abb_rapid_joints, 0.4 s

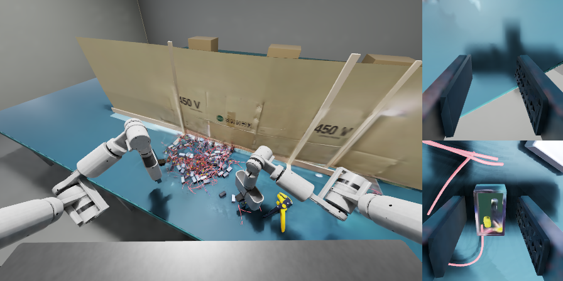R joints -48 86 37 -72 32 99 -66, 387 -175 20, 1 -5 -100, 91 40 -1, 38. L joints -132 -87 141 -93 -36 114 -1, 452 260 157, 1 0 -100, -85 -53 -1, 33. Torso joints 255. Base. Camera 57 2 768, 73 -1 -68, -1 -100 0
T_ROB_R: MoveAbsJ [-47.5,86.3,37.0,-72.4,32.3,99.0,-65.9], vmax, fine, tool0;
T_ROB_R: g_MoveTo 38.4;
T_ROB_L: MoveAbsJ [-131.5,-86.7,140.8,-92.6,-36.2,114.5,-0.7], vmax, fine, tool0;
T_ROB_L: g_MoveTo 32.9;
Set_torso [255.0];
Set_base [0.0,0.0,0.0];

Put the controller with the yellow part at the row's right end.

T_ROB_R: MoveAbsJ [-45.2,85.7,37.8,-77.9,34.8,105.3,-63.8], vmax, fine, tool0;
T_ROB_R: g_MoveTo 38.8;
T_ROB_L: g_MoveTo 33.5;
